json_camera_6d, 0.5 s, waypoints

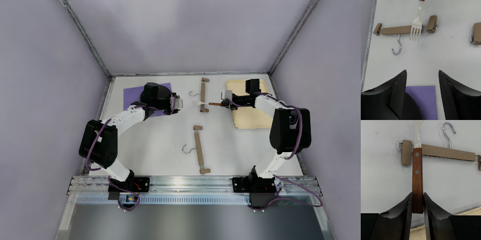R 240 -90 922, -77 -1 64, 10 -99 11, 16. L -9 -80 868, 86 -7 50, 10 99 -3, 49. Camera 864, -3 -49 -87
{"right": {"position": [0.240, -0.090, 0.922], "rotation": [-0.629, -0.152, -0.762, 0.102, -0.988, 0.112], "gripper": 0.016}, "left": {"position": [-0.009, -0.080, 0.868], "rotation": [0.498, -0.078, -0.864, 0.096, 0.995, -0.035], "gripper": 0.049}}

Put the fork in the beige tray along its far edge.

{"right": {"position": [0.359, -0.110, 0.906], "rotation": [-0.548, -0.510, -0.663, 0.578, -0.804, 0.141], "gripper": 0.000}, "left": {"position": [-0.021, -0.060, 0.863], "rotation": [0.484, -0.091, -0.870, 0.054, 0.996, -0.074], "gripper": 0.050}}
